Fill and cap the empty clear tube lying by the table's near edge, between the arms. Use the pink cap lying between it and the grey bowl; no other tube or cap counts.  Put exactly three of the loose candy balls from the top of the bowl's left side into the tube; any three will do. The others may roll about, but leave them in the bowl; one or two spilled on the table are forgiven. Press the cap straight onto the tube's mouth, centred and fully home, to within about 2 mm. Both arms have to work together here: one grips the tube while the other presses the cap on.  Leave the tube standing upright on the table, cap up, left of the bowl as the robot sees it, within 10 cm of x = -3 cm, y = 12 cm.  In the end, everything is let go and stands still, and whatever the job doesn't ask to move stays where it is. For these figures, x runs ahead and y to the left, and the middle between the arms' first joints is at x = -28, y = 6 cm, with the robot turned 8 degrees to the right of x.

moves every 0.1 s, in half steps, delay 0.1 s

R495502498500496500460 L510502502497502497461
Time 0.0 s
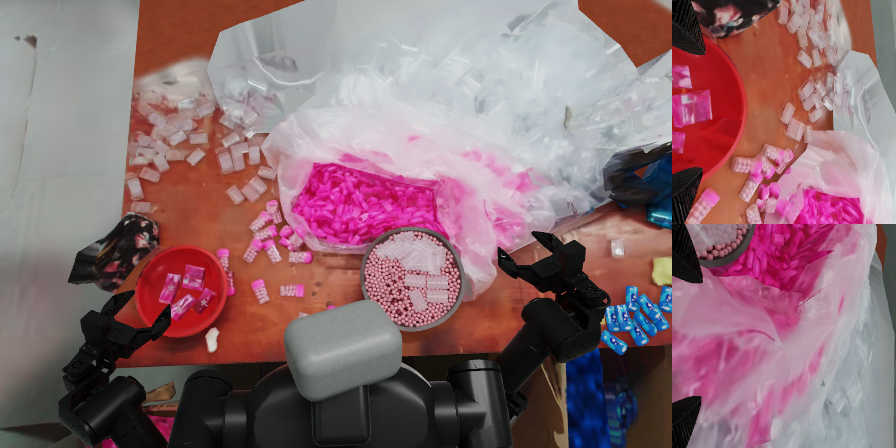C573 R611782333468558575591499540093e579776230 L391785297528558577594499466092e428765189

R487504495499490498460 L518502505492506492461
R473510488497478497460e535488465 L538504512485514485466
R460514483497470497460e546482456 L554506518478518479482e418478517
R446524472495460494460 L578512522469522474500e396474537
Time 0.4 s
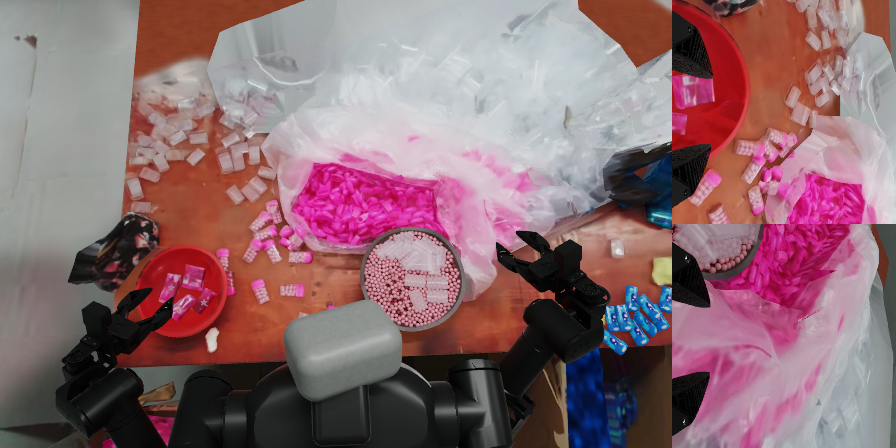C573 R603783330456559567582497557040e585774226 L400787299543562565589481459054e416762194

R432526469495450494470 L590520521462528473500
R426526467495446494483e559470470 L604522522459530472500
R426528467495446494494e569464474 L604524522456528476500
R426532463492444492500 L604528517457524482500
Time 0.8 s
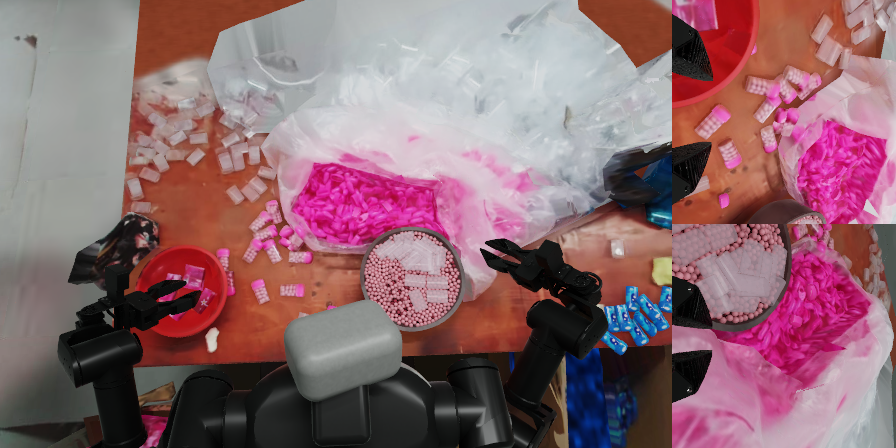C573 R590786325439563548558495581017e593770222 L418791302564567539576454454053e400758206

R425530463493442494500 L600530513459522487500
R426526467495444494500e561464514 L599534506462520493500
R429524473495448494500e565458519 L586536501461516502500
R438526469493452494500 L592540494457514511500e434414628
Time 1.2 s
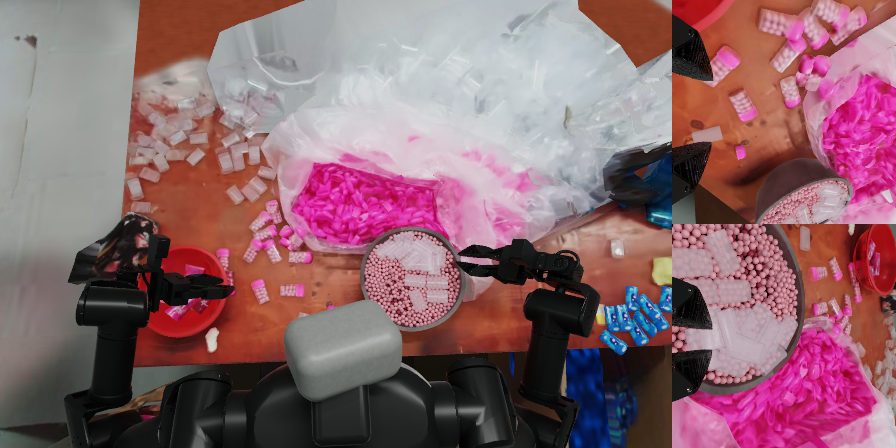C573 R575791318428567519521496598017e604764224 L436797304572568515566439456053e388752225

R439524472494456496500 L604546487453514517500e451418651
R447516480498460495500e543466538 L606554477449512527500e480438662
R452512482498464496500e549458537 L603560472448510536500e502448668
R463514481496470495500 L596568464448508550500e517450667
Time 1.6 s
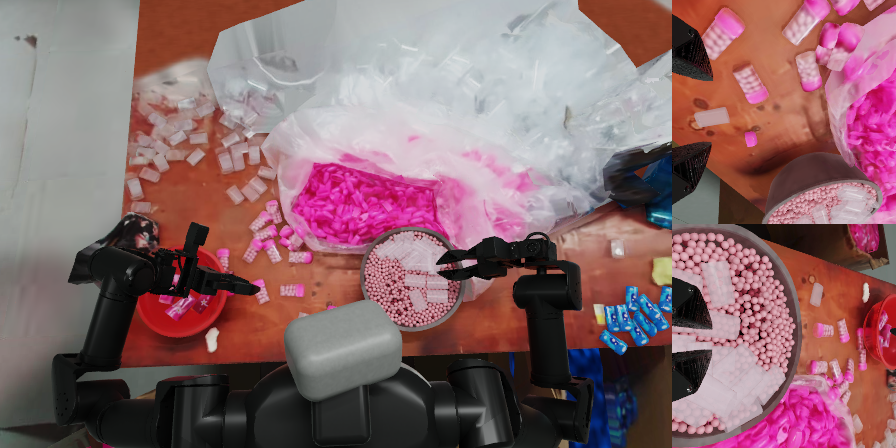C573 R564795313428569496492498600017e612758230 L453804303569573497567435463053e384745242

R465514485497474497500 L589576458449508562500e536458665
R474508490498480496500e526472530 L578588448451506577500e555470659
R480506494499484498500e532462527 L568598437452506589500e578490651
R490506493499488498500 L556600425456508598500e596502641
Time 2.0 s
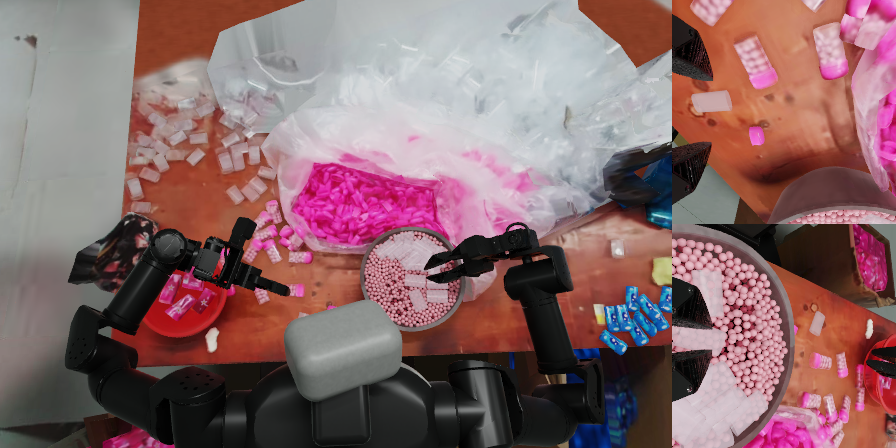C573 R558797311431571484477500597017e617753236 L470813300551584483580446473053e391743262

R491506495499492498500 L546598416462510602500e614510633
R496502500e523468512 L531582418471512592500e615510611
Re531460510 L523558433482514572500e605510583
R505502498 L517532464493510538500
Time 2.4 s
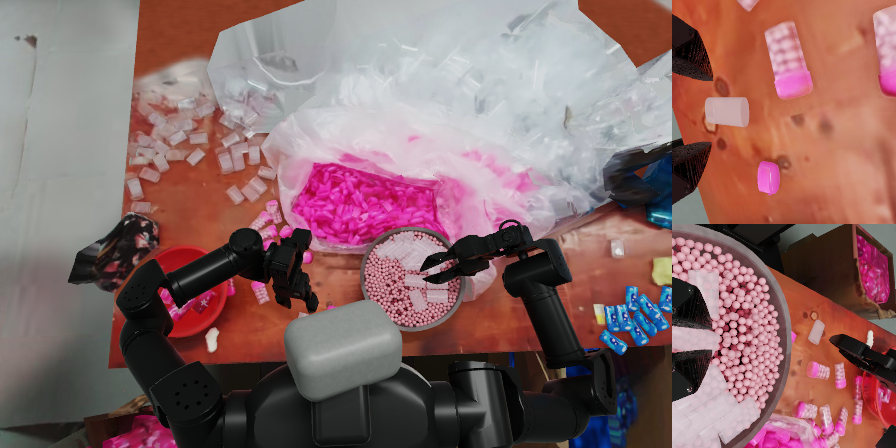C573 R557797310432571482474500597017e620749239 L478828287498593464597492475053e406745279

L511516486497504519500
L505508496499502507500
Re510484502 L504502498e504486514
Re510484502 Le499484512
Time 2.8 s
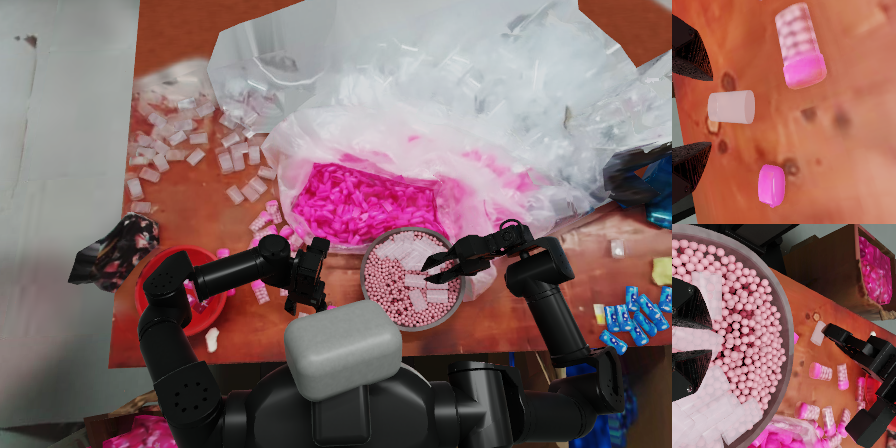C573 R556797310432571482474500597017e622746239 L479830285491593463596499474053e414746284

L497498503
hold
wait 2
L498510495
L492520488
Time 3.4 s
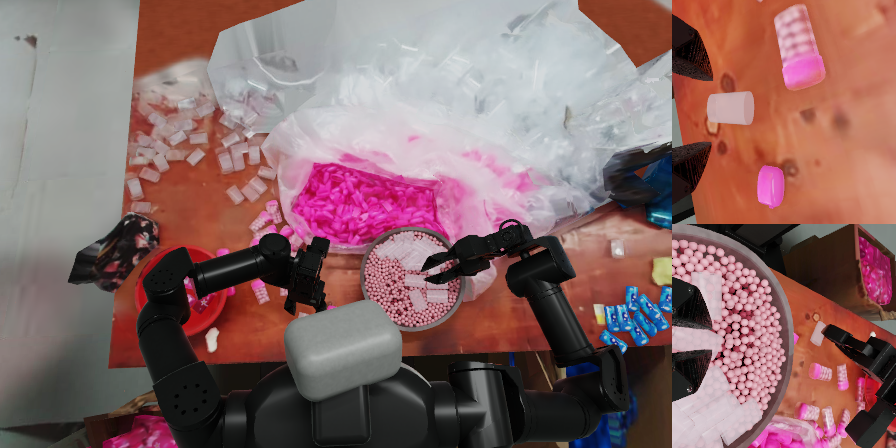C573 R557797310432571481474500596017e623744240 L479830286490593464596500473053e413744285

L489530481500498500500
Re513478505 L488536479e497486508
Re516474506 L492536482e505480517
L487532495
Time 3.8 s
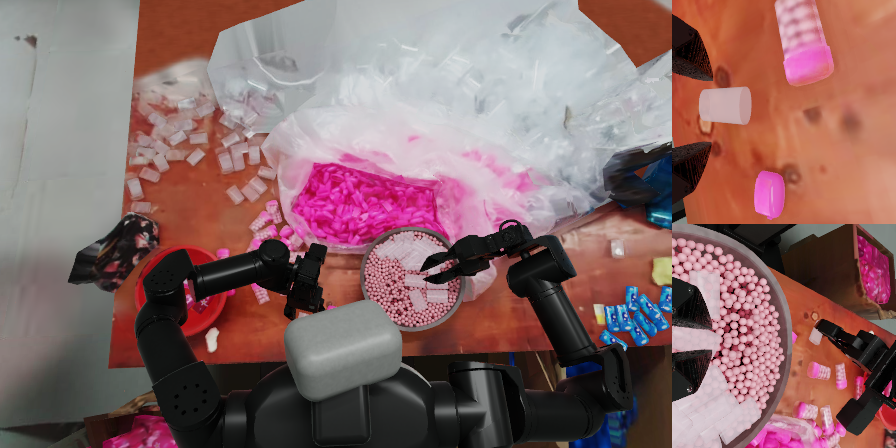C573 R557797310432571481474500597017e624743240 L477837282492593464597499475053e413744285

L496526495
R499496503 L499520494
R500496504 L499512492498500501460e507492510
Re505490502 L500504496498500501460e505490511
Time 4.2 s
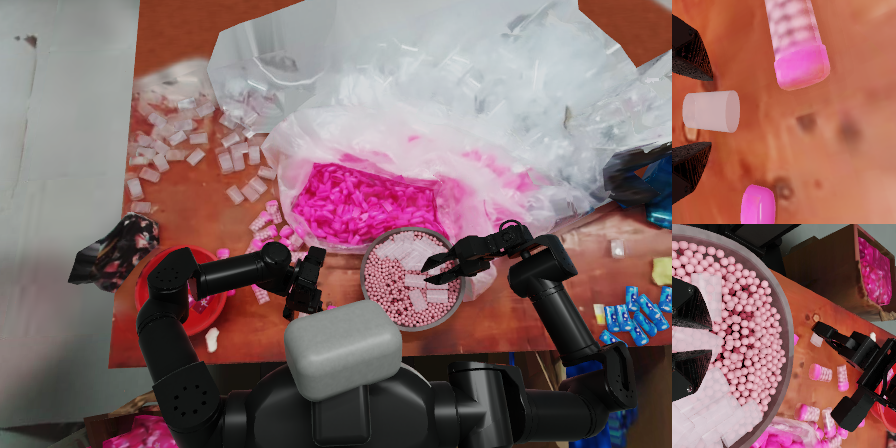C573 R557797310432571481474500596017e625741240 L477841281491593463597499475045e414743286

Re505490502 L497500503501502502460
L498500501500500500467
L500500500500500500467
L500500500500500500467
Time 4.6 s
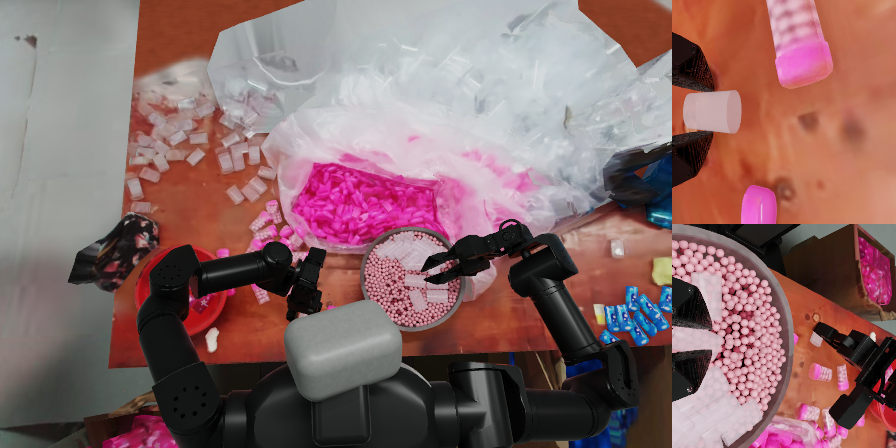C573 R557797310432571481474500596017e626740241 L477841281491593463597500475034e414742287

L500488500
L500474500
L507446506506508495490
L516422512511514491490e479450518
L538430522522530479490e491448524
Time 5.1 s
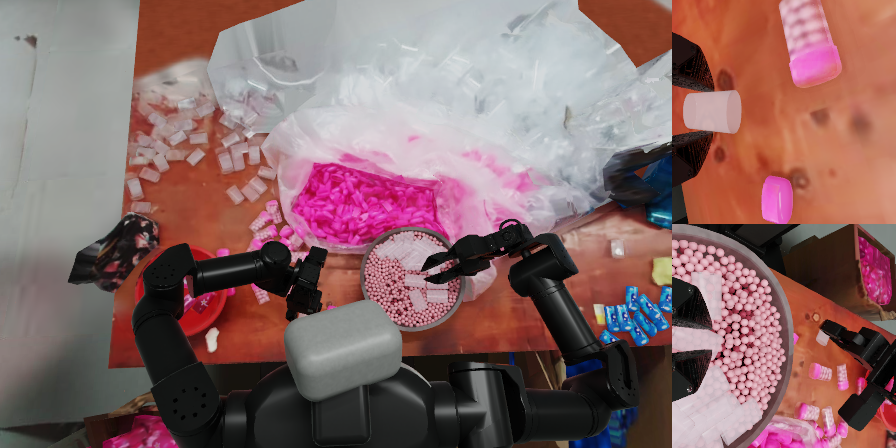C573 R557797310432571481474500596017e626740241 L479831282492594467595498470034e412738288

Re507488501 L551452530531546471490
Re507486501 L557464525532550468490
L562466527534550468490
R490508491 L562466527533550466490
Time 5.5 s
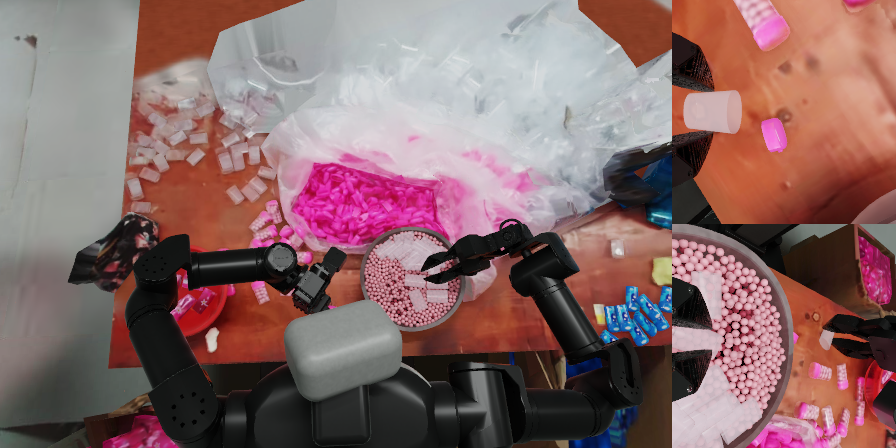C573 R556797310432571482474500597017e627739241 L492823289509599493574489434034e411732290

R477514484 L562468525533550466490
R453530464 L555470526532546468490
R434542450 L553472520529544472490
R432542445 L544476515524538476490
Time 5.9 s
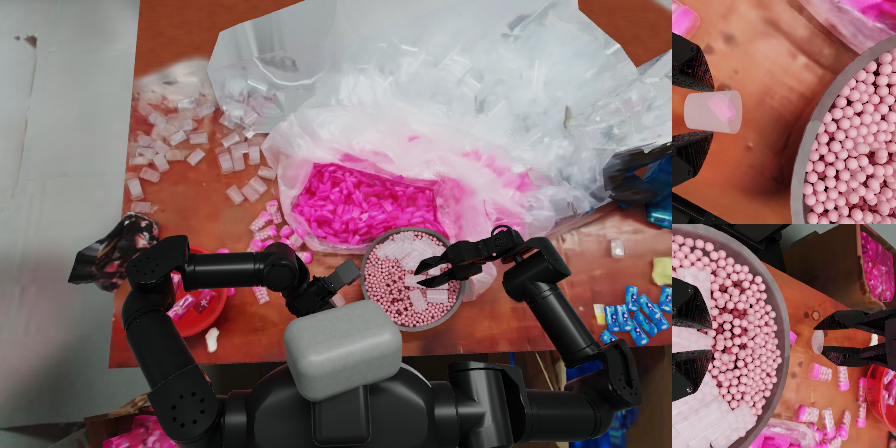C573 R547803305432571482474499597017e626741239 L503817295531594509545494411034e409731290

R436536450 L540478511519532478490
R450528461 L528484509515524485490
R459524466 L522488505512518488490e488510488
R472516477e488520488 L514492502509514491490e491510489
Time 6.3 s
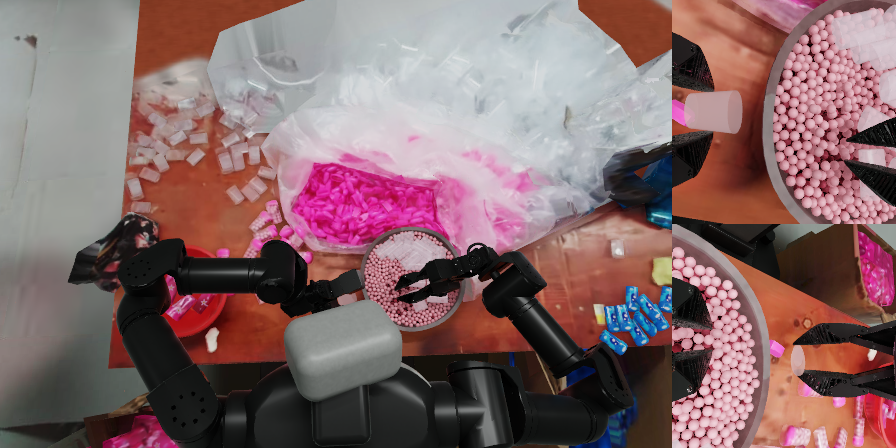C573 R539808299432571482474500597017e624744237 L509815297543589513530500405034e407731288

R479510483e489516490 L509496500504508494490
R490504491
R496502495
hold
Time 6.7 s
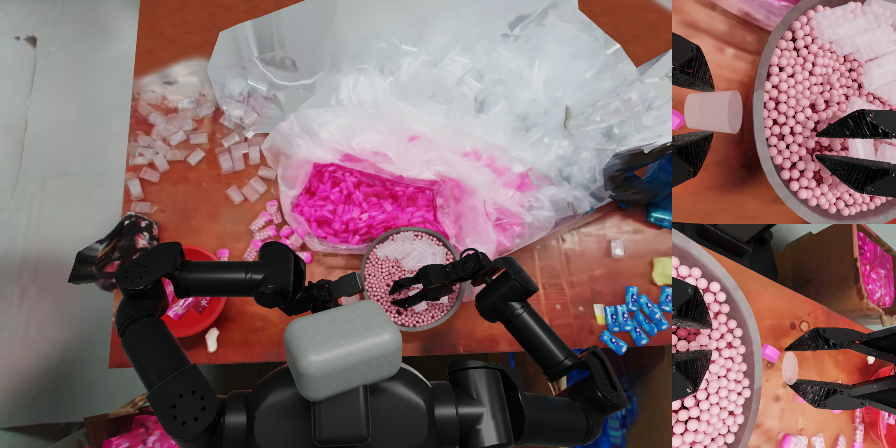C573 R536810297432571482474500596017e623746236 L510814297545588513527501404034e406732287

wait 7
R498508501
R496516502
R495518504
R496516506
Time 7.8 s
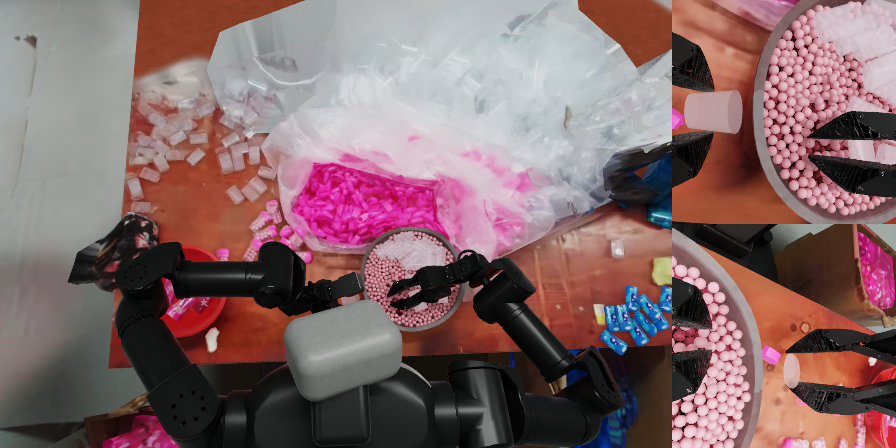C573 R535812296432571481473500596017e622747235 L510814297546588513527500404034e406732287

R498508505
R502502504
R502500504500502500489
R502500504500502500489
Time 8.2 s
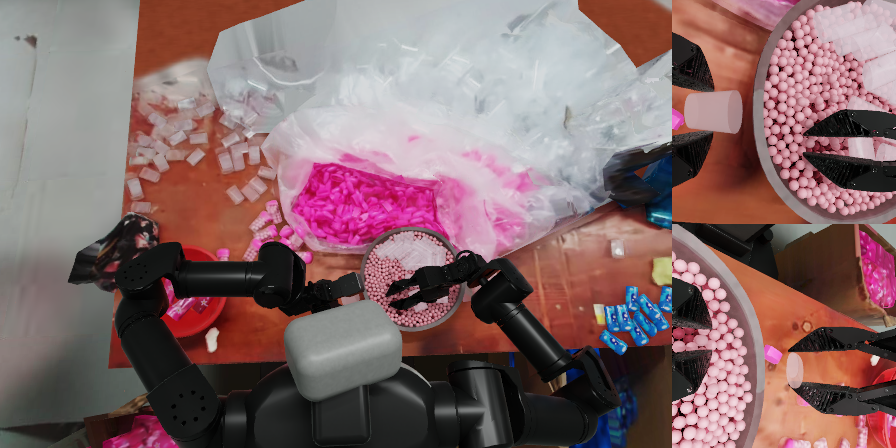C573 R535813296432571481474500597012e621748236 L510814297546588513527500404034e406732287

R502500504500500500492
hold
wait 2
R503486503
R503470501
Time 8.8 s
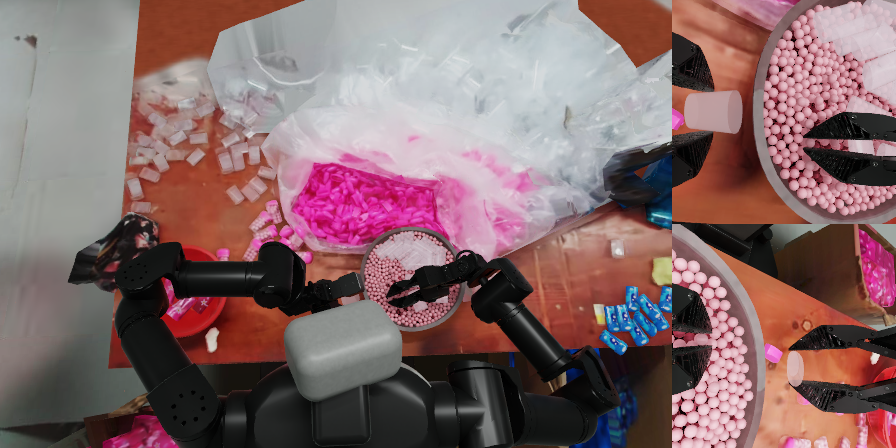C573 R535813297432571481474501597009e621748236 L510814297546588513527500404034e406732287

R480444504
R461428506
R427444513
R404474516
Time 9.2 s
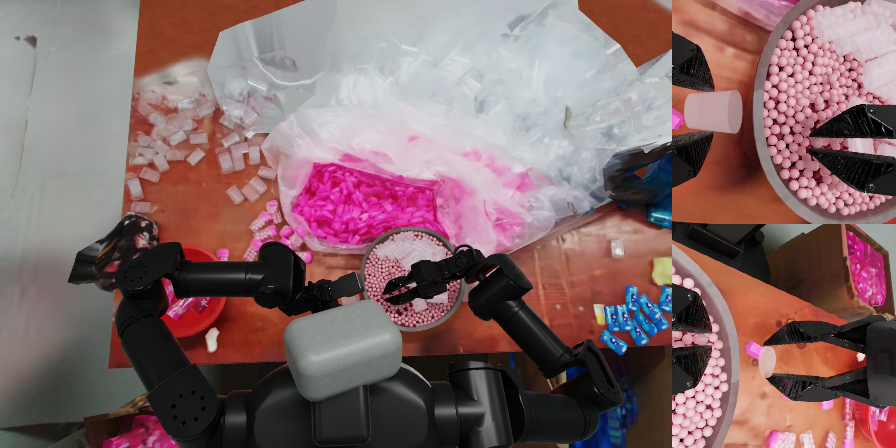C573 R525802299432571482475501597009e619750240 L510814297546588513527500404034e406732287

R411494507
R434502505e458542523
R461510500e471528509
R476514495
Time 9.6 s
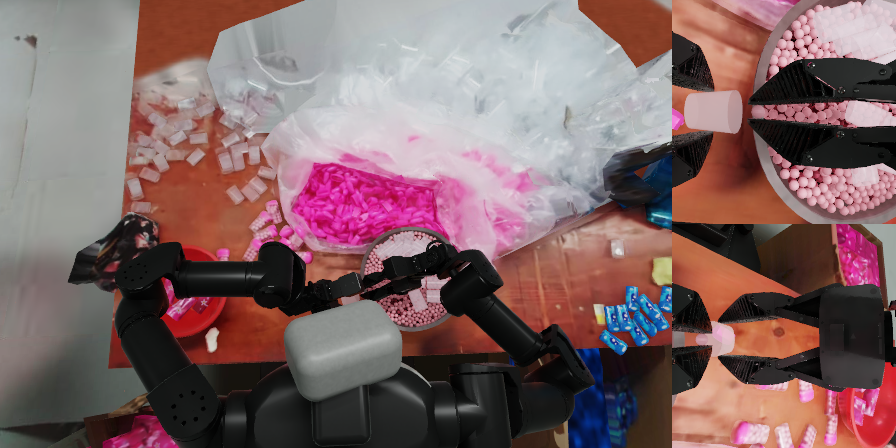C573 R513803299432571481474500596009e613757245 L510814297546588513527500404034e406732287

R493510499
hold
R499500503500500500514
R499500503500500500507
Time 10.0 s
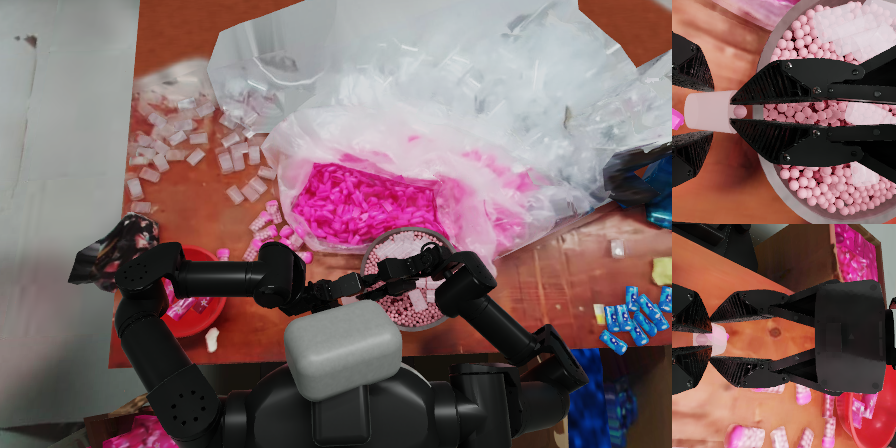C573 R513804299432571481474501596011e611758245 L510814297546588513527500404034e406732287

hold
hold
hold
hold
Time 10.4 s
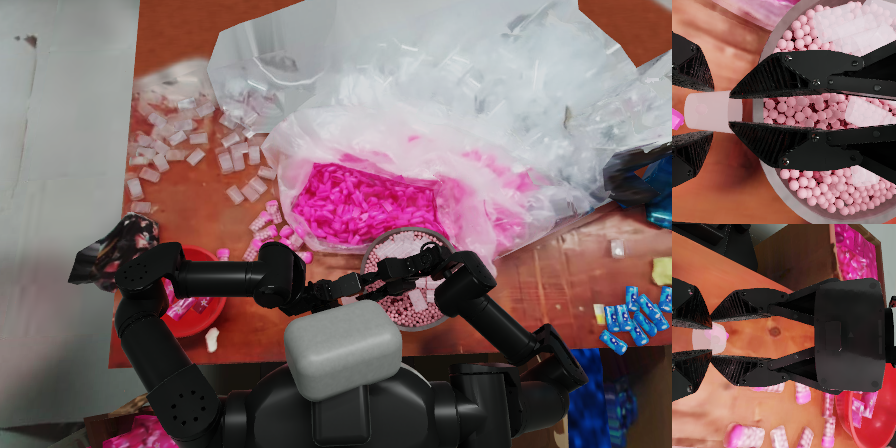C573 R513804299432571481474501596017e611758245 L510814297546588513527500404034e406732287

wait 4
R508490503
R518482505
R540494517
R557510525
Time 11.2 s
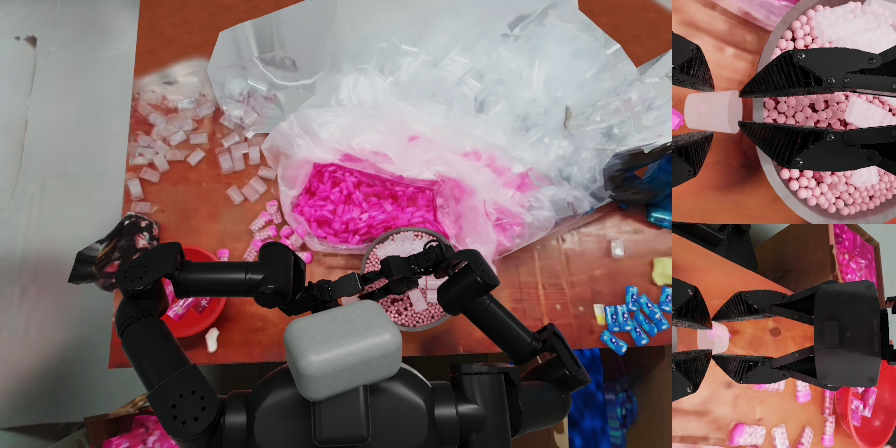C573 R516802300432570481473500596017e613756245 L510814297546588513527500404034e406732287

R562528527
R555532526
R544528520
R536524517
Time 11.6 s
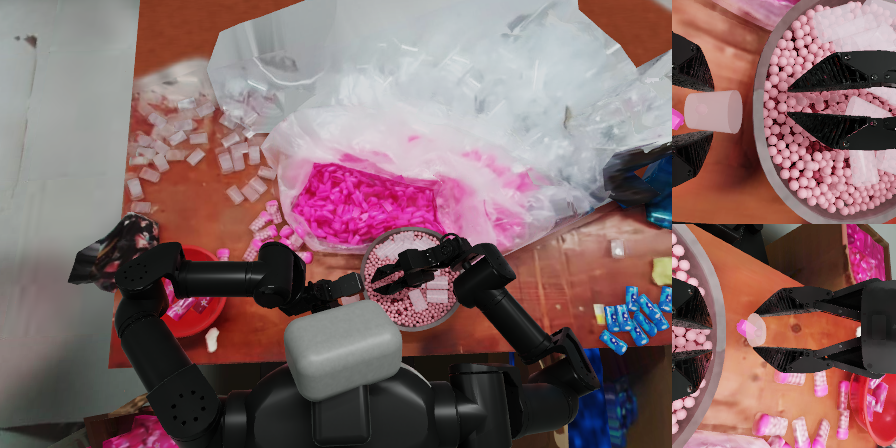C573 R527807305432571481473500596017e615754244 L510814297546588513527500404034e406732287

R524516509
R518510505
R510504502
R504502500
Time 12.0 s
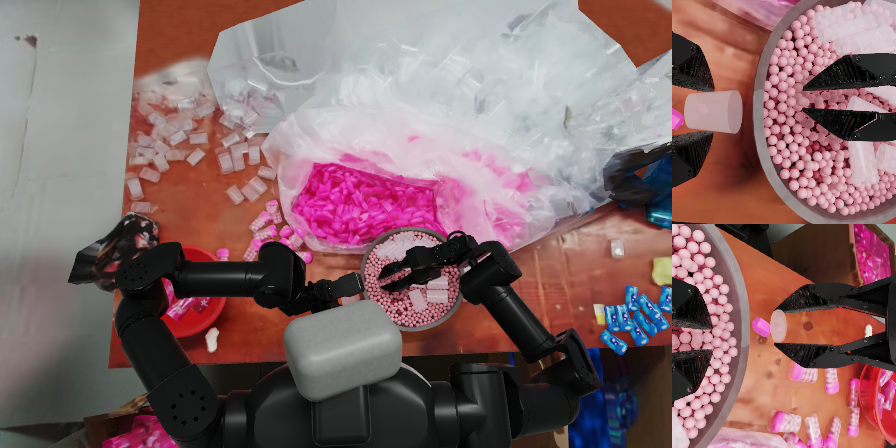C573 R530810307432571481474500596017e616754244 L510814297546588513527500404034e406732287

hold
hold
R501508497
R499516498
R499520498
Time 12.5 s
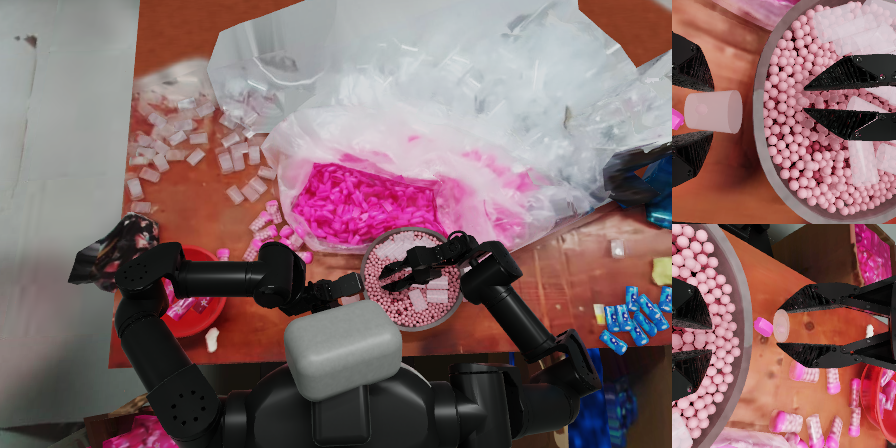C573 R530812307432571481474500596017e615754244 L510814297546588513527500404034e406732287

R498520496
R499512498
R498504496
R499502498500500500489
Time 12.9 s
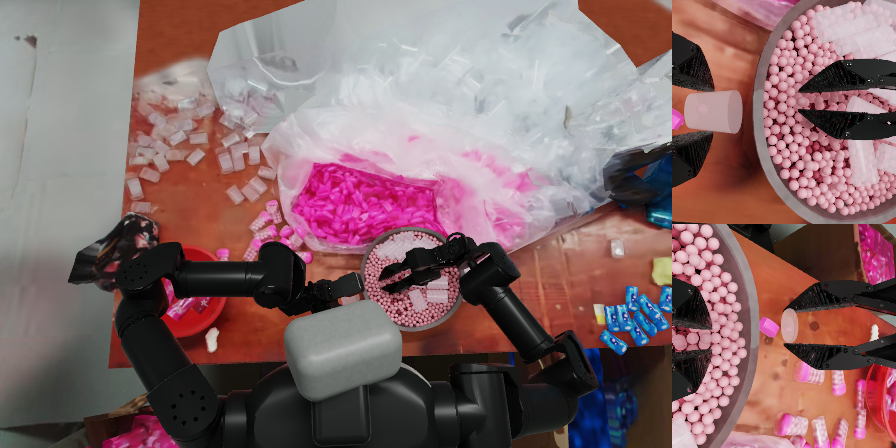C573 R530813307432571481474501596017e615754244 L510814297546588513527500404034e406732287

R499502498500500500489
R497500499500500500493
hold
hold
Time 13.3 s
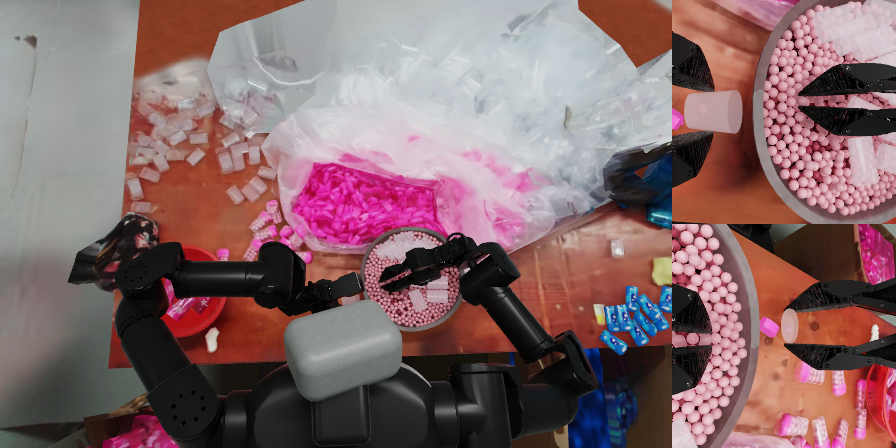C573 R530813307432571481474501596009e615754244 L510814297546588513527500404034e406732287

hold
R499488498
R499476498
R489448494
R477426488
R449444474
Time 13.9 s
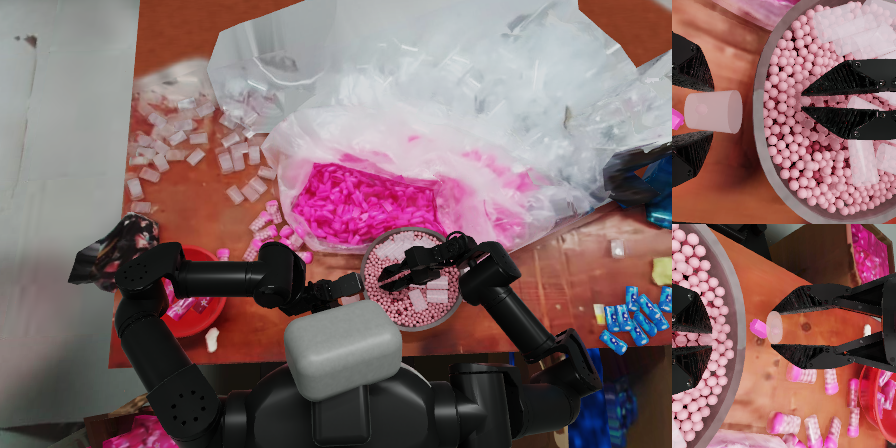C573 R527805305432571481474502597009e615754245 L510814297546588513527500404034e406732287

R428472466
R430496465e472530497
R447504475e474528496
R468512486
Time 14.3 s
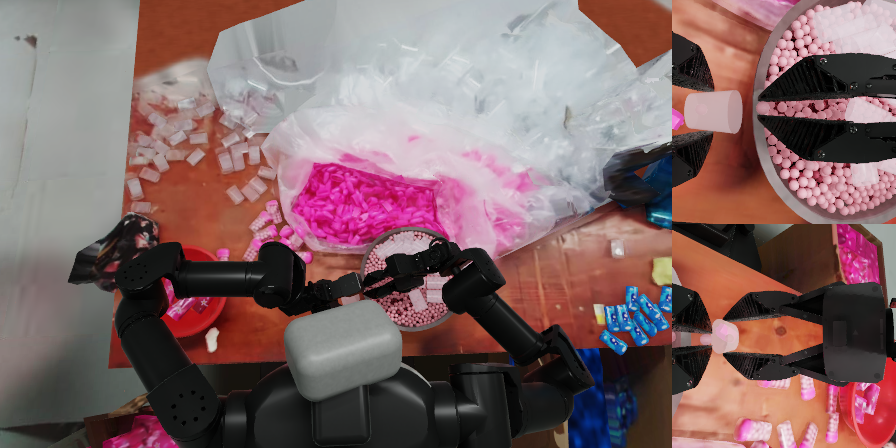C573 R515802300432571481474501597009e613757245 L510814297546588513527500404034e406732287

R481514491
R493508499
hold
R499500503500500500507
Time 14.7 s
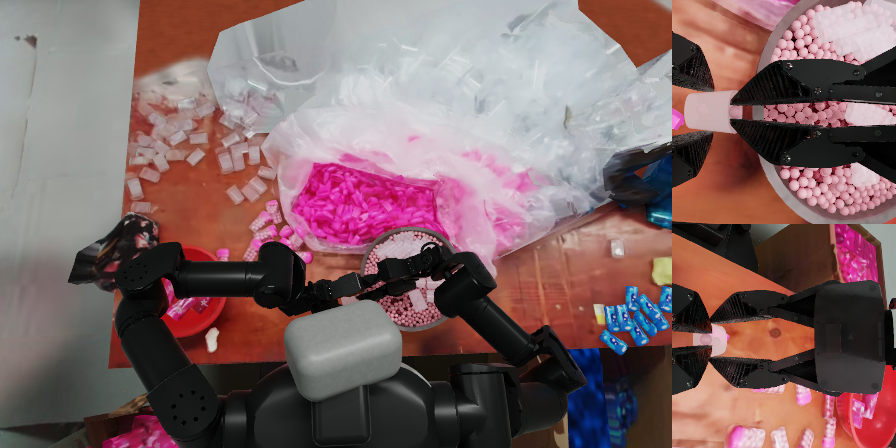C573 R513804299432571481474501596010e611759245 L510814297546588513527500404034e406732287

R499500503500500500507
R500500500500500500506
hold
hold
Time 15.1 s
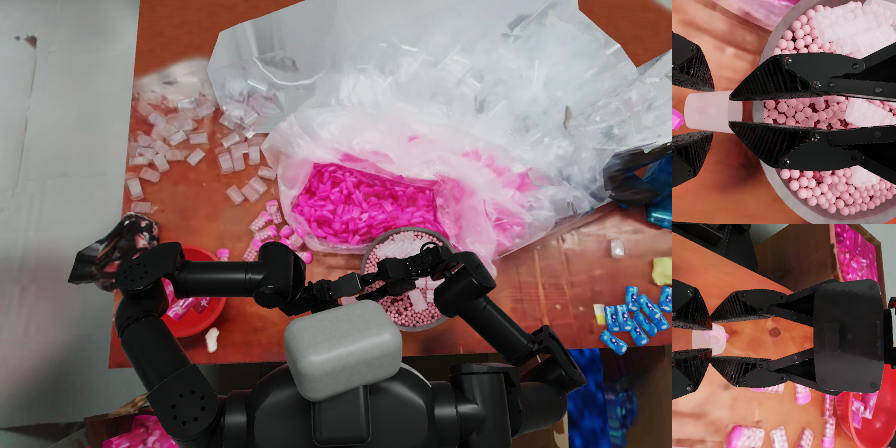C573 R513804299432571481474501596016e611759245 L510814297546588513527500404034e406732287

hold
hold
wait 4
R511492504
R518482505
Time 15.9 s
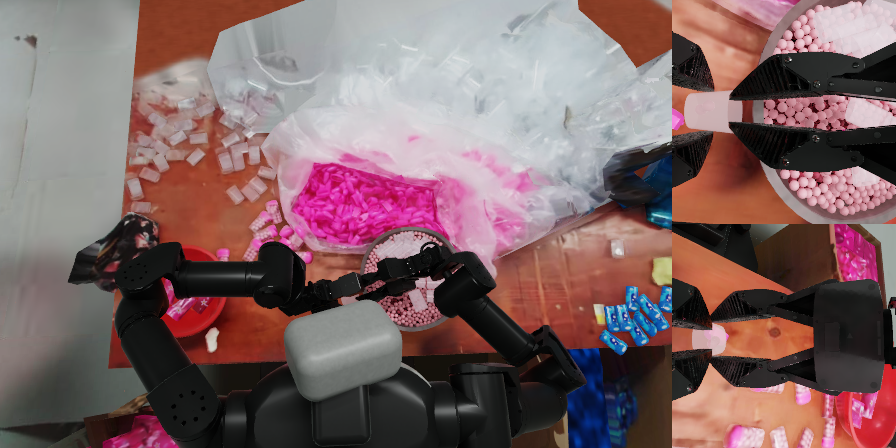C573 R513804299432571481474501596016e612758244 L510814297546588513527500404034e406732287

R545494508
R568512509
R577530510
R569534507
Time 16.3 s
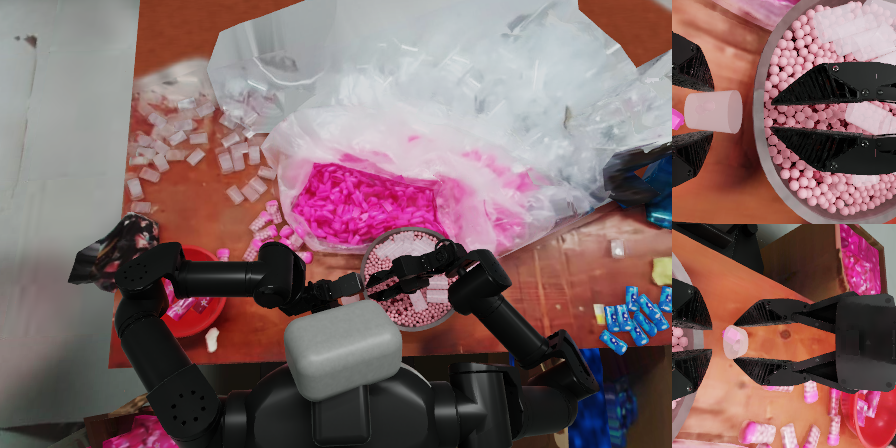C573 R526805301432571481473500596016e616754241 L510814297546588513527500404034e406732287

R554530504
R544524505
R528514503
R519510503e500502489
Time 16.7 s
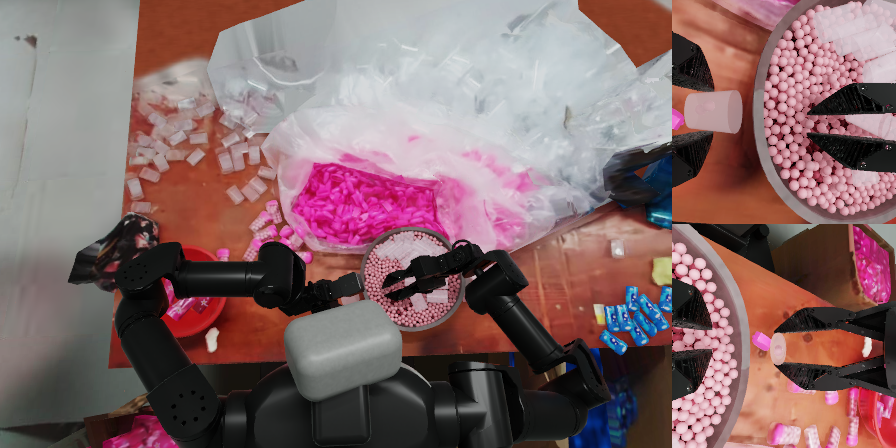C573 R534809301432571481473501596016e618751239 L510814297546588513527500404034e406732287

R509504500e496504491
hold
hold
hold
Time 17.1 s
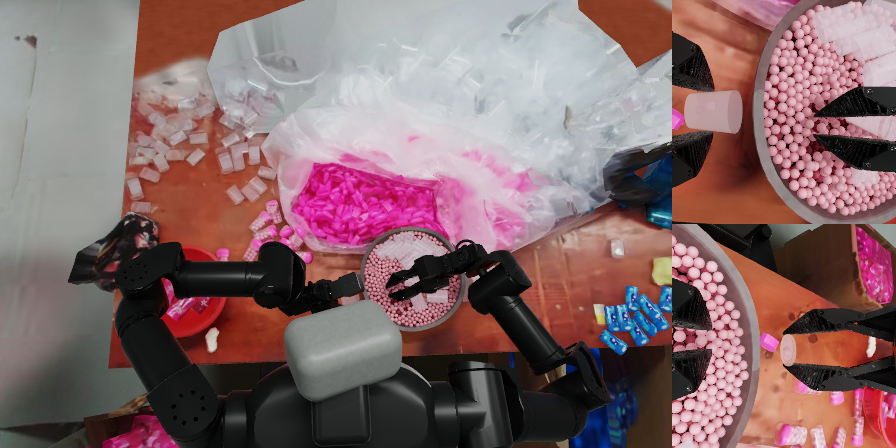C573 R534810301432571481474501596016e618752238 L510814297546588513527500404034e406732287

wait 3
R498510501
R498518501
R496518500
R495516502
R496508502
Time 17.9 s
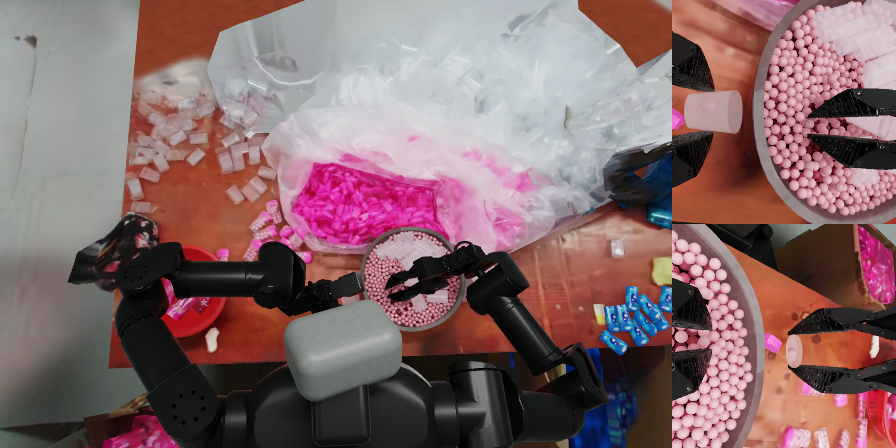C573 R534813301432571481474501596016e617753238 L510814297546588513527500404034e406732287

hold
R499500503503500501490
R499500503503500501490
R500500500500502500493
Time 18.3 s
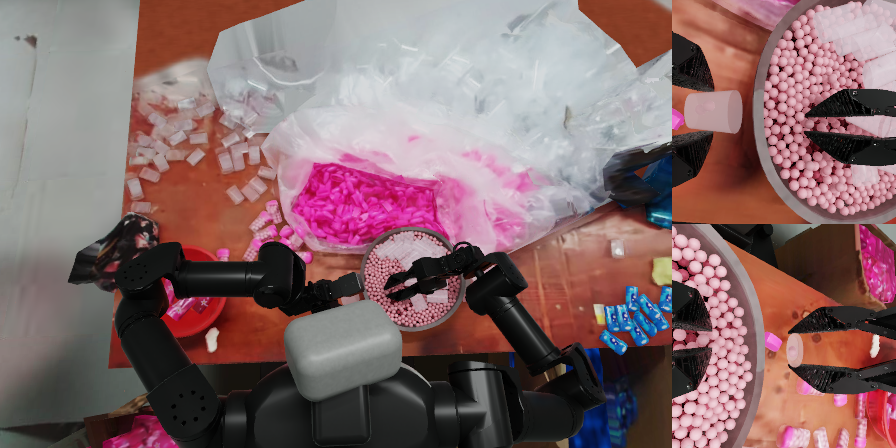C573 R534813301432571481473500596010e617753238 L510814297546588513527500404034e406732287

hold
hold
hold
R500488500
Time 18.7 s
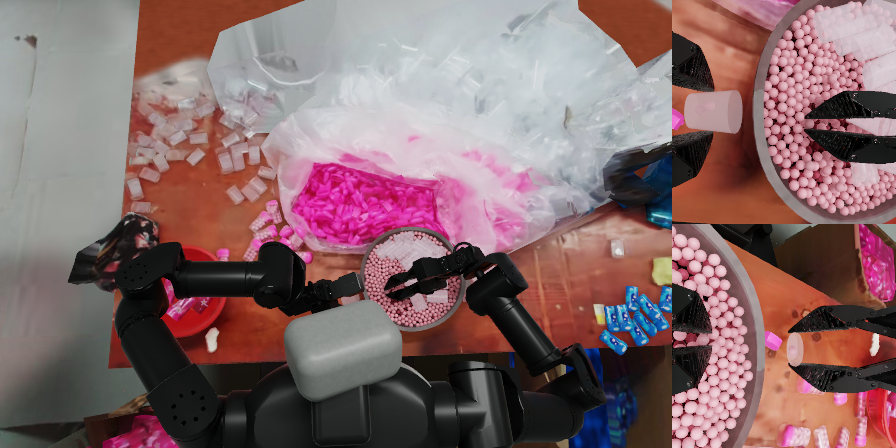C573 R534813302432571482474500597010e617753238 L510814297546588513527500404034e406732287

R500474500
R482444499
R465426496
R432444495
